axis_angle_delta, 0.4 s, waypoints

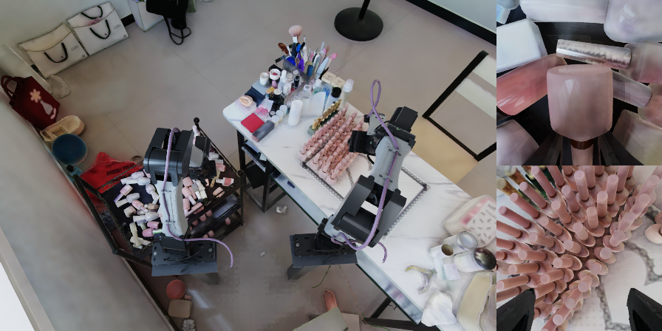R 289 -368 276, 54 4 -84, -16 -98 -14, 64. L 334 179 22, 27 1 -96, 9 -100 1, 24. Camera -176 21 1067, 46 -2 -89, -6 -100 -1

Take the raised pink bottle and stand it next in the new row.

right position: 0.0 0.0 0.0; rotation: -0.08 0.51 -0.86 0.8; gripper: 6.4
left position: -0.7 0.1 -0.3; rotation: 0.02 0.98 0.19 1.6; gripper: 2.5
